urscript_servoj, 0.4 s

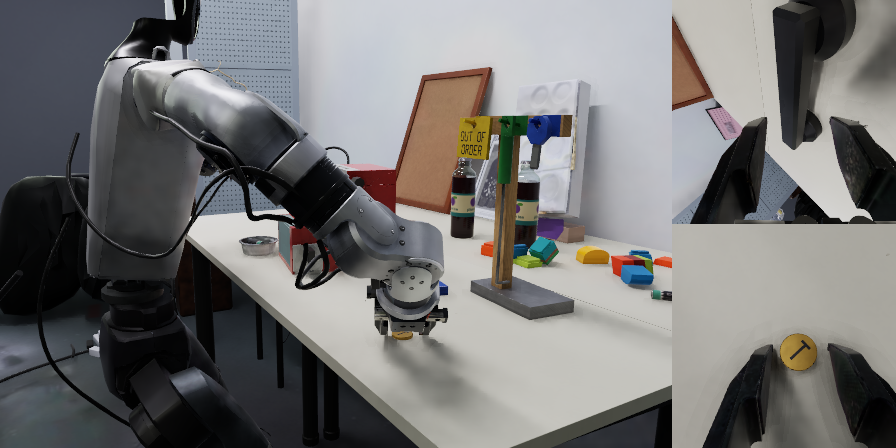R joints -24 -77 60 36 56 -30 55, 236 -286 11, 34 62 -71, 87 -49 0, 39. L joints -49 51 -45 19 36 45 -43, 399 322 54, 59 41 -69, -73 -10 -68, 42. Camera -95 -803 259, 42 89 -19, 91 -42 -1
servoj([-0.4134, -1.3484, 1.0392, 0.6323, 0.9749, -0.5181, 0.9642]) # right
rq_move(136) # right
servoj([-0.8565, 0.8924, -0.7859, 0.3377, 0.6283, 0.7834, -0.7581]) # left
rq_move(124) # left

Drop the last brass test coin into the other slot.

servoj([-0.4058, -1.3569, 1.0430, 0.6137, 0.9717, -0.5087, 0.9502]) # right
rq_move(193) # right
servoj([-0.9253, 0.8155, -0.7804, 0.6016, 0.5962, 0.6543, -0.6699]) # left
rq_move(121) # left
